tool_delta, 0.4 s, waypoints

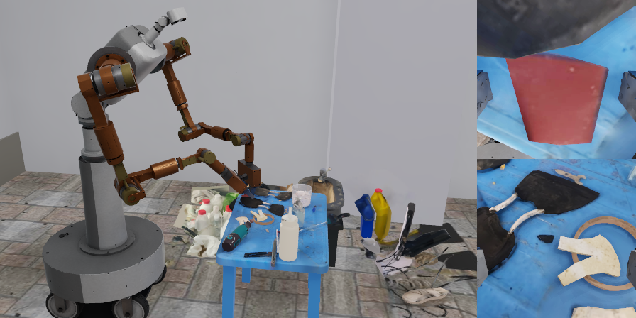R 43 800 1771, 67 70 23, 32 -1 -95, 69. L 49 898 1973, 0 100 0, 44 0 -90, 61. Camera 910, 0 34 94, 100 0 0

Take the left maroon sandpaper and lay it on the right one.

R500500500500500500501 L500500500500500500474
